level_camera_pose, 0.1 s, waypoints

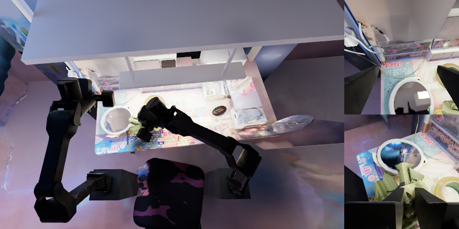R -130 745 281, -69 67 26, 36 1 93, 7. L -308 632 362, 2 65 76, 100 1 -3, 86. Camera 902, 1 92 38, 100 -1 0
R468686320431567526536501593007 L423658341502565576600501497086

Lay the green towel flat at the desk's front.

R472687321433570525536501593000
